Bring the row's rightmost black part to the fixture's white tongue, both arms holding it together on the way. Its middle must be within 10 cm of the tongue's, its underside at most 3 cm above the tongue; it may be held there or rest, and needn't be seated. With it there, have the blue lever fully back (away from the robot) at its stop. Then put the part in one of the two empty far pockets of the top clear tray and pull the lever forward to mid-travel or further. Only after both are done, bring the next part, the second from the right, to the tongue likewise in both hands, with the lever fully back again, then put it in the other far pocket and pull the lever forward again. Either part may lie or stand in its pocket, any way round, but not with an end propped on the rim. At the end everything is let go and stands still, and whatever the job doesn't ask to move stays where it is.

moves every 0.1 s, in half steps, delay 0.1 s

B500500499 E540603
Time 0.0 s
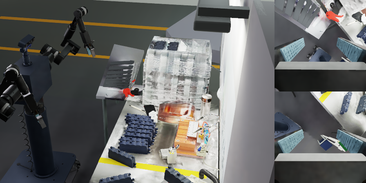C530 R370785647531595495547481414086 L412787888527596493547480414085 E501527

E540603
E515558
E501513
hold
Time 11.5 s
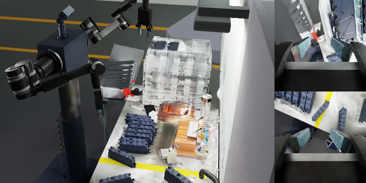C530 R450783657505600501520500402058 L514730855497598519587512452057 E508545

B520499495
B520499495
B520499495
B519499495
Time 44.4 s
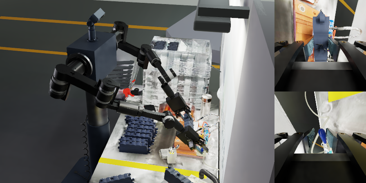C530 R602838657567574503429563532033 L584824720552585508585448491034 E508545

R506498499
hold
hold
hold
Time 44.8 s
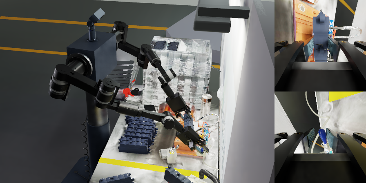C530 R602839657568573503430564532033 L584824720552585508585448491034 E508545

hold
L506484507502500502500
L518440518509502502500
L530386534515506503500
L530340544518510506500
L518314551518512508500
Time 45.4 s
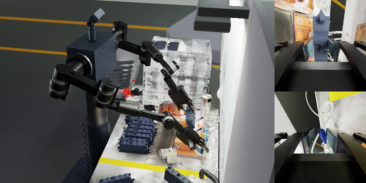C530 R602839657568573503430564532034 L587808725550585513586452482034 E508545

L500298553519514510500
L479302552517518513500
L465324545513518511500
L467362534508514508500
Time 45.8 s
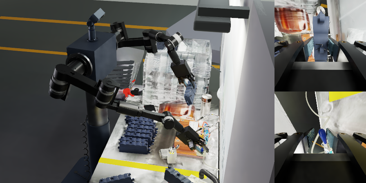C530 R602839657568573503430564532034 L586767736545587519586463465034 E508545

L474418522503508505500
L492468508
L498494500
hold
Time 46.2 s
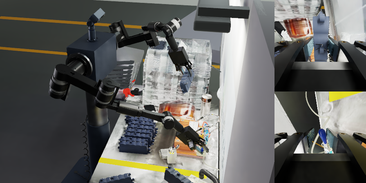C530 R602839657568573503430564532034 L581753740543588519585467460034 E508545

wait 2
L511492514
L543476548500498502500
L584454598501492504500
L609436648497486507500
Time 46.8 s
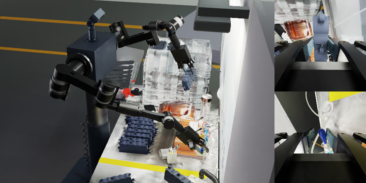C530 R602839657568573503430564532034 L587749747542589520586469460034 E508545

L619426691496486509500
L613428729494484510500
L591440748490484510500
L564456758489486513500
